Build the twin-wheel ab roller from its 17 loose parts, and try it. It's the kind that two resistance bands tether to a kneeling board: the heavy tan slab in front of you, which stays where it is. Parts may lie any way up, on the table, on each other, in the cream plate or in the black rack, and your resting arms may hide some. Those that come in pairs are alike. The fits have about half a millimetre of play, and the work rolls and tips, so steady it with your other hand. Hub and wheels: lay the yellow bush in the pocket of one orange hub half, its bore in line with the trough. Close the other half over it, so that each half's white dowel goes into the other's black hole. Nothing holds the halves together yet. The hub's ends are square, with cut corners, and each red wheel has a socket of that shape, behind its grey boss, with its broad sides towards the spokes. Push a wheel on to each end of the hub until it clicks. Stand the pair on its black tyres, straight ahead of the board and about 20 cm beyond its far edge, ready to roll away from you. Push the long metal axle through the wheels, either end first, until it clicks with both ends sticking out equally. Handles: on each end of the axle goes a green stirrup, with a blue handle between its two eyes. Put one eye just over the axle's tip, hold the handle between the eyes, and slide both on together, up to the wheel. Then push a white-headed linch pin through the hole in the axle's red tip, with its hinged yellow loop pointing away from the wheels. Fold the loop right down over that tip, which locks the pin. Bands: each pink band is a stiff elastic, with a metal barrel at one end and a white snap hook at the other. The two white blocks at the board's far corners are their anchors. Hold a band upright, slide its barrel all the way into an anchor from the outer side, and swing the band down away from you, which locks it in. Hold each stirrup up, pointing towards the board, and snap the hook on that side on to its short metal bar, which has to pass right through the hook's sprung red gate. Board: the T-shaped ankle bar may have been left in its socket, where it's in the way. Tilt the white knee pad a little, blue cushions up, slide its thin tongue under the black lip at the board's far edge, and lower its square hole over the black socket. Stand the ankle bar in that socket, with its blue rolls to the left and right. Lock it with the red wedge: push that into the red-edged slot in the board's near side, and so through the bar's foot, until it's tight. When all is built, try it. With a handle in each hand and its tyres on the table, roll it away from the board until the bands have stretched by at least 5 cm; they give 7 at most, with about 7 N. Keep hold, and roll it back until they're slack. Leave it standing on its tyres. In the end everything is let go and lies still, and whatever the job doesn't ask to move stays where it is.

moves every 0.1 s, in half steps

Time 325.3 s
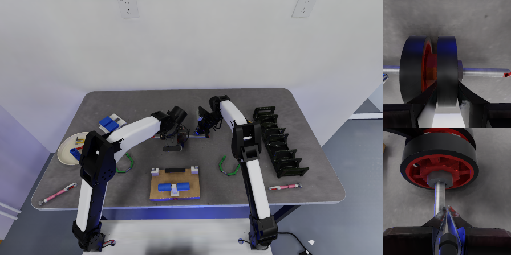C549 R497690402432571485497518598000 L471683396498588547400500496024

R486494490496498506500
R486494490496498506500
R482492489496498506500
R479490488496498506500
R476492491496498506500
R475496494496498508500
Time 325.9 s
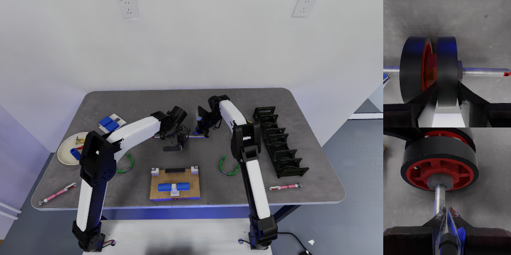C549 R496690402432572485497518598000 L471683396498588547400500496024

R473500490496498508500
R475504488494498506500
R474498486494498506500
R473492484494498508500
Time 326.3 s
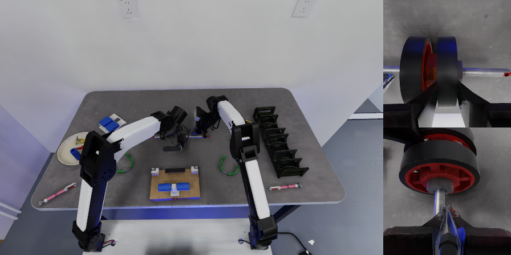C549 R494691402432572485497518598000 L471683396498588547400500496024

R474494486496498508500
R473492488496498506500
R475492489494498506500
R480492490494498506500
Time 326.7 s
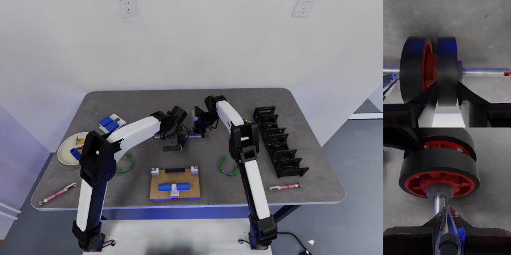C549 R492690402432572486497517598000 L471683396498588547400500496024

R485498488494498506500
R488498489494498506500
R488498489494498506500
R486498490494498508500
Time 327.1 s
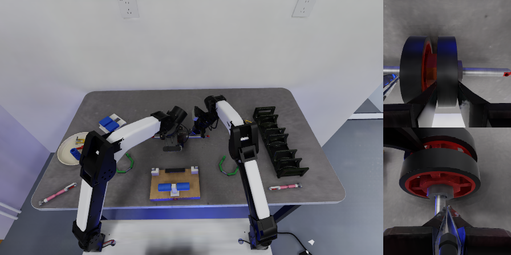C549 R492690402432572485497518598000 L471683396498588547400500496024

R486498490494498508500
R486498490496498508500
R486496490494498508500
R486494490494498506500
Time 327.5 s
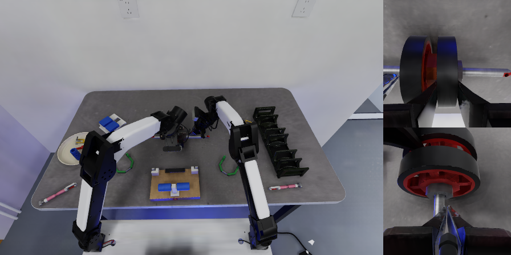C549 R493690402432572485497518598000 L471683396498588547400500496024

R485494488494498506500
R485498488494498508500
R485498488494498508500
R485494488496498508500
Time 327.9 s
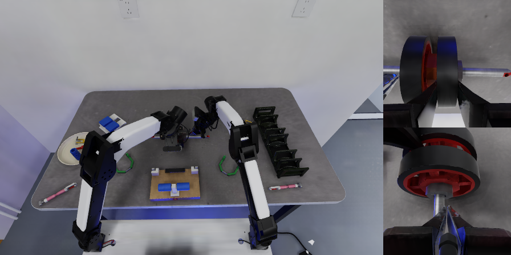C549 R493691402432572485498518598000 L471683396498588547400500496024

R485494488494498508500
R485492488494498506500
R485492488494498506500
R485496488494498506500
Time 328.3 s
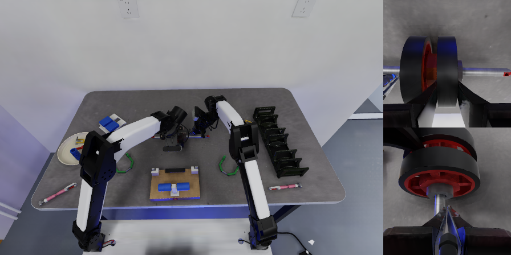C549 R493690402432572485498518598000 L471683396498588547400500496024

R485496488494498508500
R485496488494498508500
R484496491496498508500
R483494489494496506500
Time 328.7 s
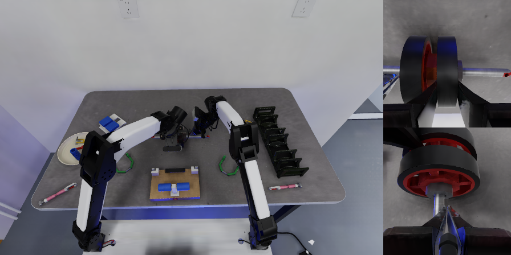C549 R493690402432572485498518598000 L471683396498588547400500496024

R483494489494496506500
R485496486494498506500
R485498486494498506500
R485496488496498508500
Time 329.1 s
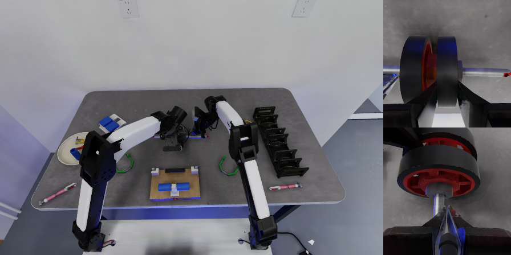C549 R493691402432572485498518598000 L471683396498588547400500496024

R485492488496498508500
R483492489496498508500
R483492489496496508500
R485492488494498506500
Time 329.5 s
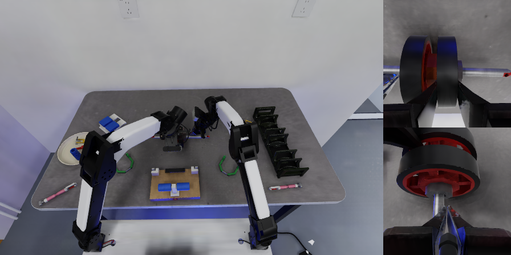C549 R493691402432572485498518598000 L471683396498588547400500496024

R485492488494498506500
R485494488494498508500
R483496489496496508500
R483496489496496508500
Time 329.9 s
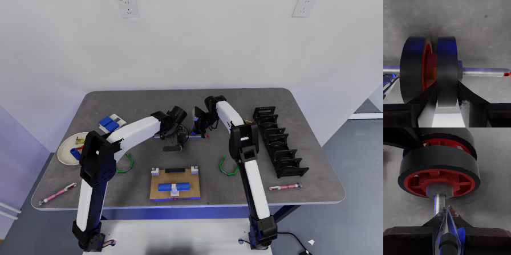C549 R493690402432572485498518598000 L471683396498588547400500496024

R485494488494498506500
R485494488494498506500
R483496489494498506500
R483498489496498508500
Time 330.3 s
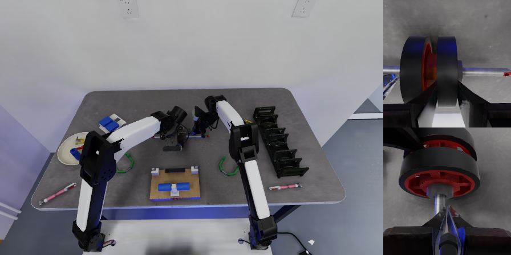C549 R493690402432572485498518598000 L471683396498588547400500496024

R485498488496498508500
R484494491496498508500
R485490488494496506500
R485490488494496506500
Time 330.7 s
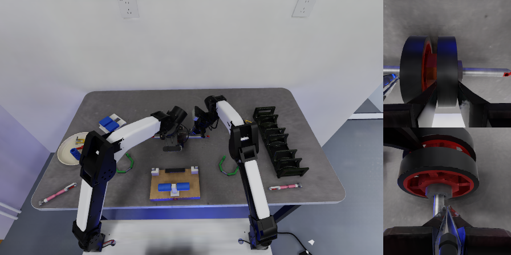C549 R493690402432572485498518598000 L471683396498588547400500496024

R485496486494498506500
R485500486494498506500
R484496491496498508500
R484494491496498508500
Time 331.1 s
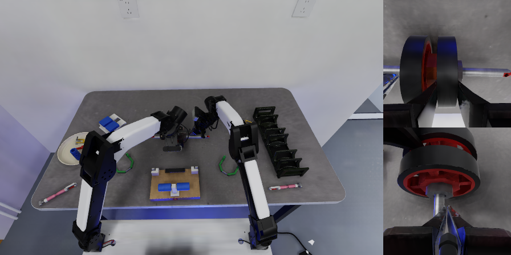C549 R493691402432572485498518598000 L471683396498588547400500496024

R483494489496498508500
R485492488496496508500
R485490488496496508500
R485490488494498506500
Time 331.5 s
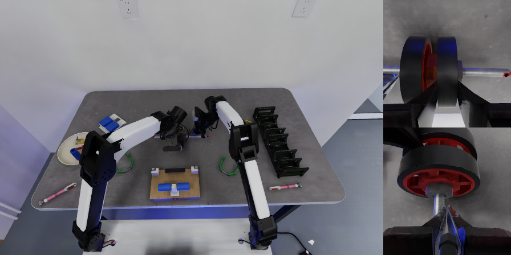C549 R493691402432572485498518598000 L471683396498588547400500496024

R483492489494498506500
R483494489496498508500
R485498488496498508500
R486496490496498508500
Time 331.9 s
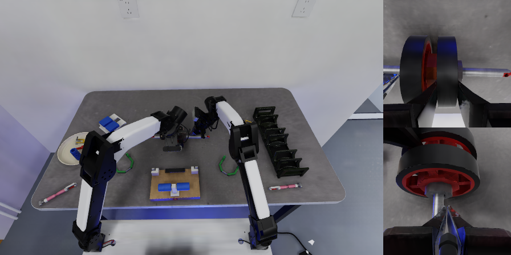C549 R493691402432572485498518598000 L471683396498588547400500496024

R485490488494496506500
R485490488494496506500
R485494488494498506500
R485500486494498506500
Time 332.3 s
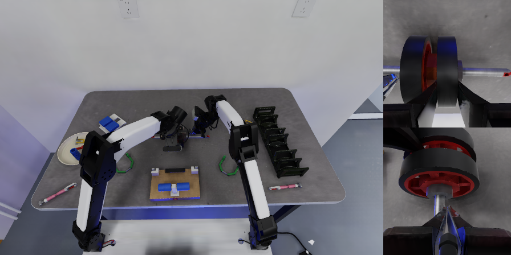C549 R493690402432572485498519598000 L471683396498588547400500496024

R485500488496498508500
R484496491496498508500
R483492489496498508500
R485492488496496508500
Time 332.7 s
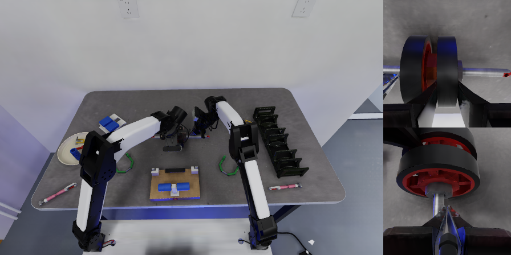C549 R493691402432572485498518598000 L471683396498588547400500496024

R485492488496496508500
R493484492496498506500
R501480497497500503500
R508480499498500501500
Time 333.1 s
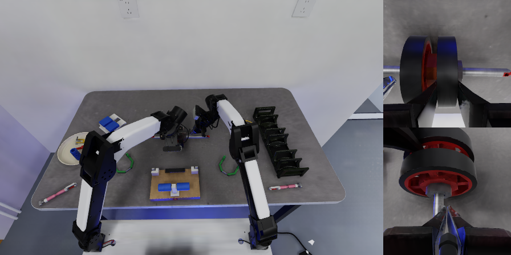C549 R494688403433573486499518598000 L471683396498588547400500496024

R509484497
R509486490504496507532
R511492482510494511532
R512486485517492513522
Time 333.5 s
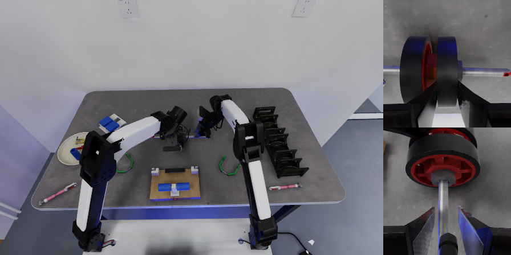C549 R499688401433574488499515599029 L471683396498588547400500496024

R509478490520490516500
R497480492513492514500
R487486494504494511500
R480488492501496510500
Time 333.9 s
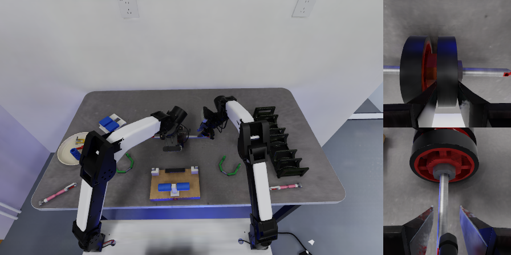C549 R502687401432573492496507600031 L471683396498588547400500496024

R480492490499496511500
R478494493499496509500
R478498493499496509500
R478504491497496510500
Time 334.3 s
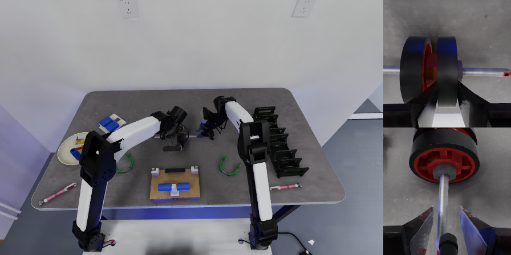C549 R502688401432573493496506600031 L471683396498588547400500496024

R480504490497496510500
R480504492497496510500
R478508491497498510500
R478506491497498510500
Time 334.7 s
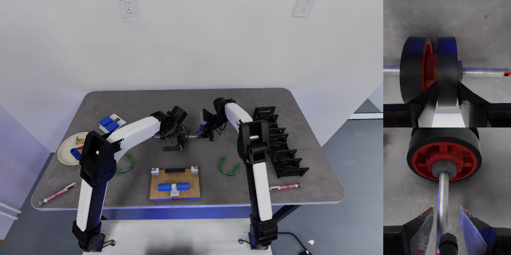C549 R501690401432573493496506600031 L471683396498588547400500496024

R478504491497496510500
R480500492497496510500
R482500491495496510500
R482498491495496510500
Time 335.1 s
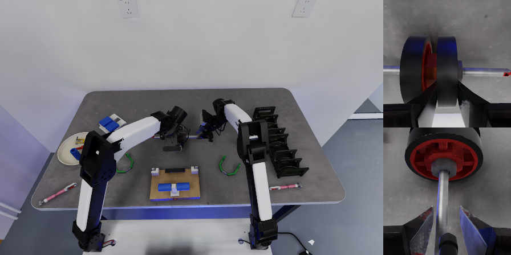C549 R501691401432573493496505600031 L471683396498588547400500496024

R482494489495498510500
R482492491497498510500
R482492491497498510500
R480490492497496510500
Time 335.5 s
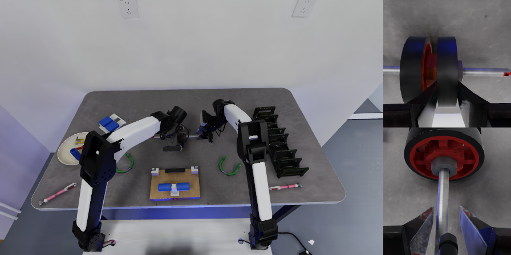C549 R501692401432573493496506600031 L471683396498588547400500496024

R482488491497496510500
R482490491497496510500
R482492489496498508500
R482492489494498508500
R482492489497496510500
R484492491497496510500
R483492489497496510500
R482492489497498510500
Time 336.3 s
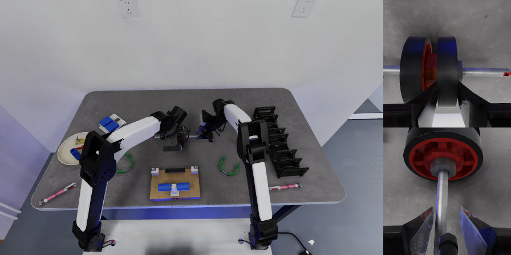C549 R501692401432573493496506600031 L471683396498588547400500496024

R482492491497498510500
R483488493497498510500
R483486493497496510500
R482486491497496510500
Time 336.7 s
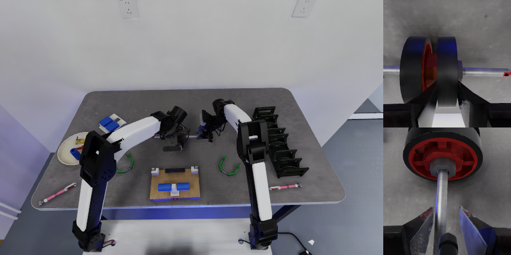C549 R501692402432573493496505600031 L471683396498588547400500496024

R483490489497498510500
R483494489494498508500
R482490491497496510500
R482488491497496510500
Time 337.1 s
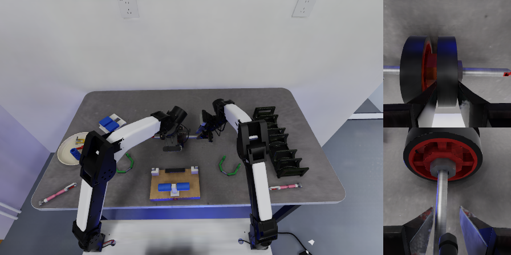C549 R501692401432573493496505600031 L471683396498588547400500496024

R483492489497498510500
R483492489496498508500
R482490491497496510500
R483486493497496510500
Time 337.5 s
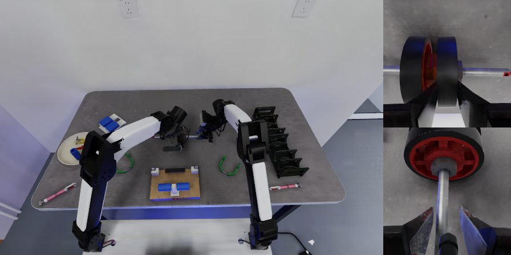C549 R501692401432573493496505600031 L471683396498588547400500496024

R482488491497498510500
R483492489494498508500
R482492491496496508500
R482490491497496510500
